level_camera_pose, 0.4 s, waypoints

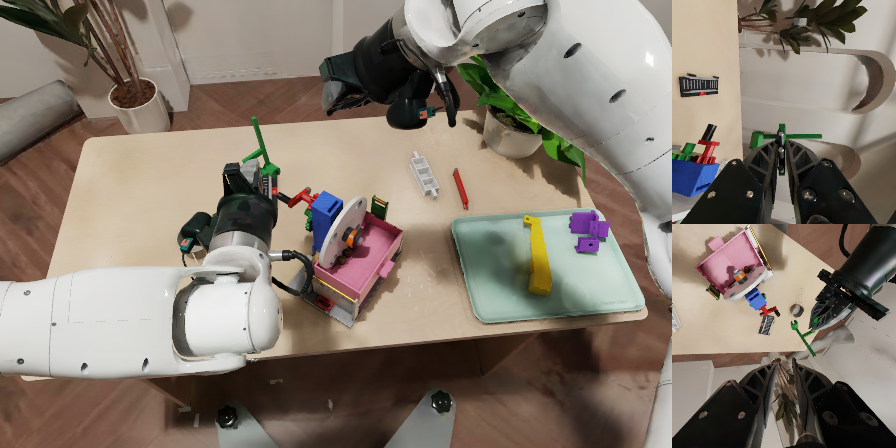R -1 397 443, -53 80 27, -81 -39 -43, 16. L -114 496 412, 0 16 99, -12 -98 16, 6. Camera 816, 0 85 53, 100 0 0
R500599361447580527419461457016 L472624353500516599488402516006

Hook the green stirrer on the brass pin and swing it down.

R499604361453582533419475446016 L480621355509512599503401512000
